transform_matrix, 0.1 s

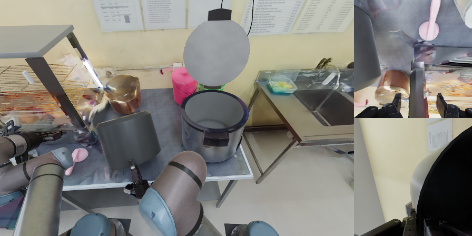R 282 232 209, 62 37 69, 67 20 -71, 9. L 337 578 350, 77 8 -63, -11 99 0, 61. Camera -85 -9 916, 69 3 -72, 4 -100 0
right matrix: 0.403 0.672 0.621 0.282 -0.907 0.202 0.370 0.232 0.124 -0.713 0.691 0.209; gripper: 0.009
left matrix: -0.624 -0.107 0.774 0.337 -0.070 0.994 0.081 0.578 -0.778 -0.004 -0.628 0.350; gripper: 0.061

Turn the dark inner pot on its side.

right matrix: 0.384 0.655 0.651 0.299 -0.915 0.176 0.363 0.240 0.124 -0.735 0.667 0.225; gripper: 0.000
left matrix: -0.624 -0.106 0.774 0.336 -0.069 0.994 0.081 0.578 -0.779 -0.003 -0.628 0.350; gripper: 0.060
